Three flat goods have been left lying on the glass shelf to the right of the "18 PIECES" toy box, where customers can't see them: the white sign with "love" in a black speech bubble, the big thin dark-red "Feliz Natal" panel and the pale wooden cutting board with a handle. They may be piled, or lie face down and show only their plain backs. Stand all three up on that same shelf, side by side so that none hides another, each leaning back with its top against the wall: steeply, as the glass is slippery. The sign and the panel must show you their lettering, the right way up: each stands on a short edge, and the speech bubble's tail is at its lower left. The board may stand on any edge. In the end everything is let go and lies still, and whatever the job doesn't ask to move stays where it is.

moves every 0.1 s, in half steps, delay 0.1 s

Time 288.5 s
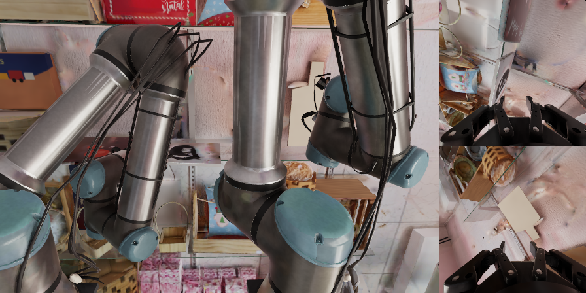C522 R592542456536521591424450542062 L462586455542510590475406522054

L491542491518506517500
L491544491517506519500
L491546491519508519500
L493546491517508519500
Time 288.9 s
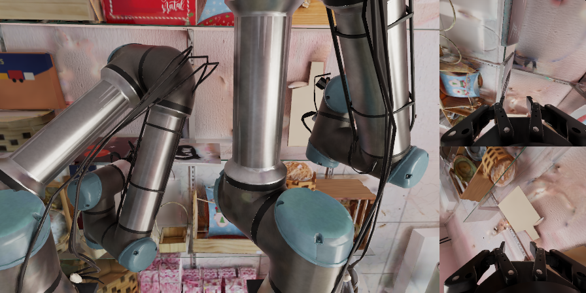C522 R592542456536521591424450542062 L461591453544506589483403516054

L493544491517506519500
L495542493516506517500
L497540495516506517500
L497536495514506514500
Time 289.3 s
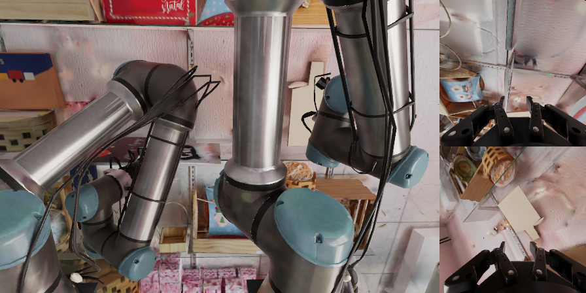C522 R592542456536521591424450542062 L460596452547504588491401509054

L496534497512504514500
L496530497512504512500
L498524498509504509500
L501518504507502507500
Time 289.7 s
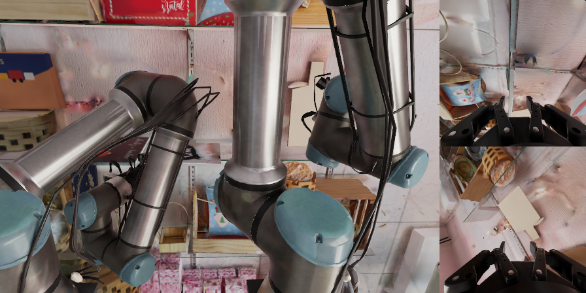C522 R592542456536521591424450542062 L459600452548502588497400504054

L503512509503502505500
L506508511
L506506513
L508504513
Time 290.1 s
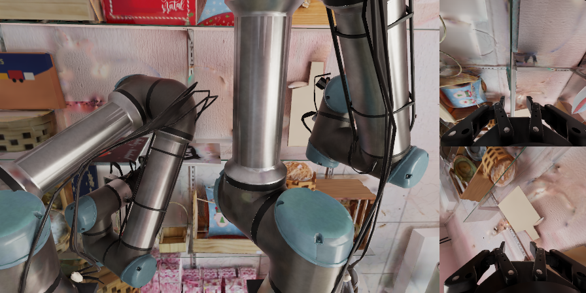C522 R592542456536521591424450542062 L460601452549501587499400502054

L508502513
L506502513
L506502513502500500500
L506500511
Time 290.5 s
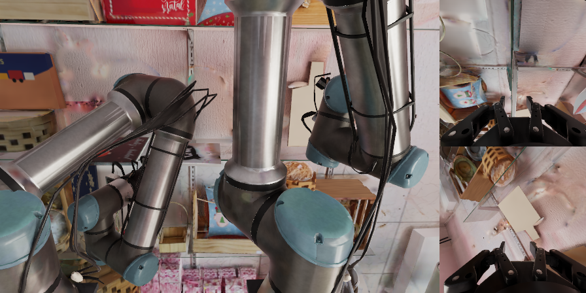C522 R592542456536521591424450542062 L461602454549501587499400502054

L504500511
L505500509
L505500509
L505500509
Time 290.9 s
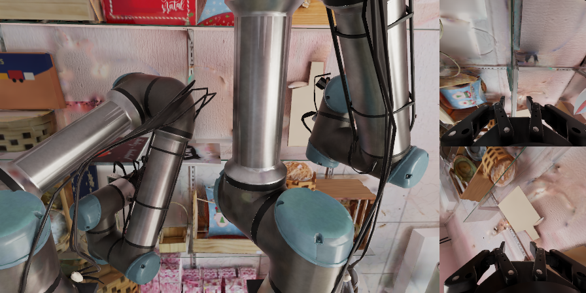C522 R592542456536521591424450542062 L461602455549501587499400501054

L505500509
L505500509
L505500509
L505500509502500502500
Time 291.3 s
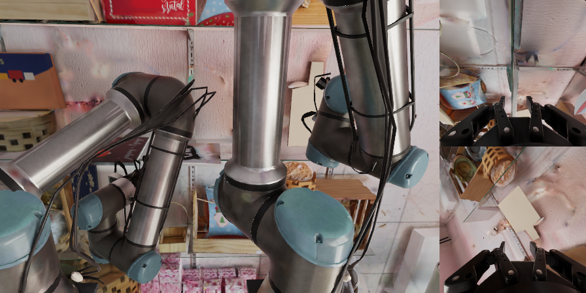C522 R592542456536521591424450542062 L462602456549501587499400501054

L505500509
L503500509
L503500507
L501500504
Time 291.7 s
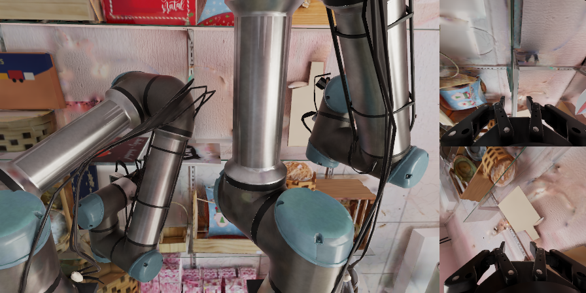C522 R592542456536521591424450542062 L462602457549501587500400501054

hold
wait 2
L506498513502500500493
L513498522502500500493
L516498529502500500493
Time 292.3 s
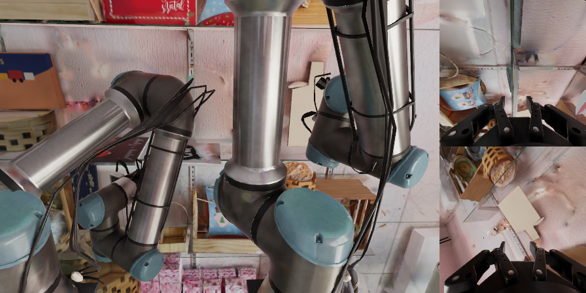C522 R592542456536521591424450542062 L463602457549501587500400500054

L519498533500500498489
L521498536500500498493
L519498535
L519498535500500500492
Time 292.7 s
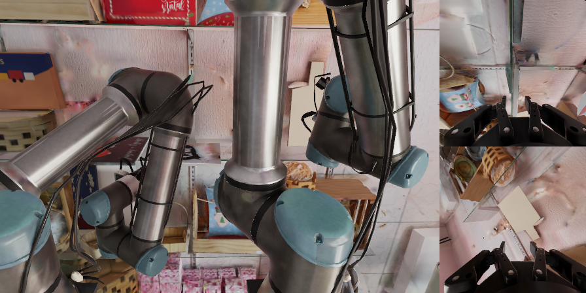C522 R592542456536521591424450542062 L465602461549500587500400500046

L517498533500500500495
L517498531
L516498529
L511498520500500500460
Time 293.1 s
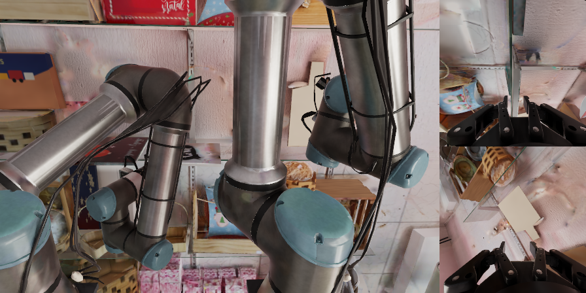C522 R592542456536521591424450542062 L467602465549500587500400500040

L508500513500500500461
L503500507500500500461
L502500502500500500461
L500500500500500500472
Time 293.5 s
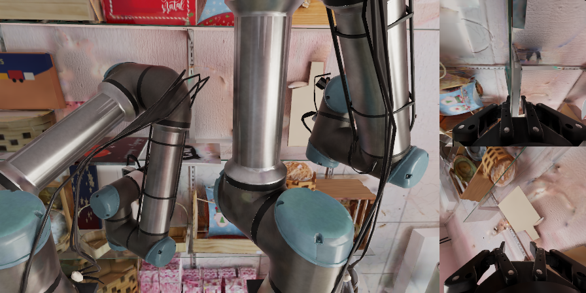C522 R592542456536521591424450542062 L468602467549500587500400500020

L500500500500500500487
L500500500500500500487
L500500500500500500487
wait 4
L501484496
L501470492
L500456488
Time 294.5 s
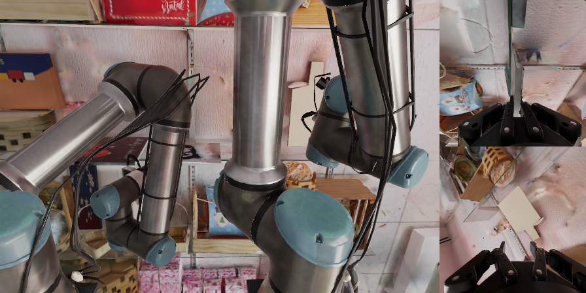C522 R592542456536521591424450542062 L468601467549500587500400500013

L501446484
L500456488
L502470490
L501482494
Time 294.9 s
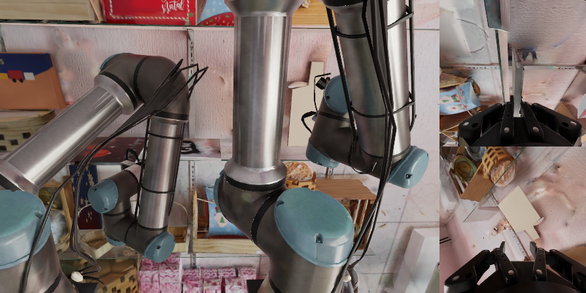C522 R592542456536521591424450542062 L468596466549500587500400500013

L501492496
L500496498
hold
hold
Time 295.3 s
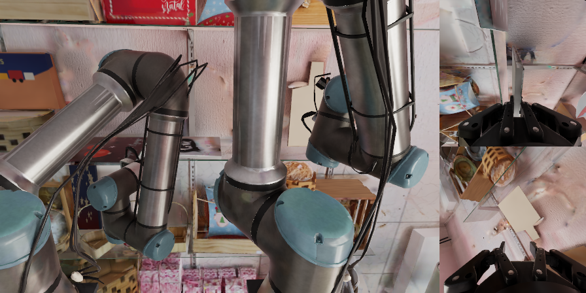C522 R592542456536521591424450542062 L468594465549500587500400500013

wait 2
L514482500513506510490
L527464498524512518490
L539446496534520528490
L547432497541522533490
L549428498545526537490
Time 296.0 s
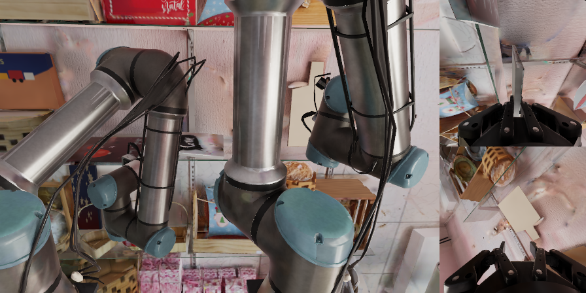C522 R592542456536521591424450542062 L471591465553497585506401492013

L551426500544526539490
L550426504544528541490
L547426507544528543490
L546428515541528545490
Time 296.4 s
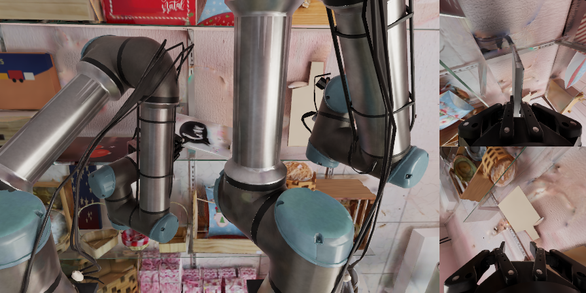C522 R592542456536521591424450542062 L477582465563491577520406473013

L544428519541528545490
L540432527539528547490
L540432531537528546490
L539436536537530546490
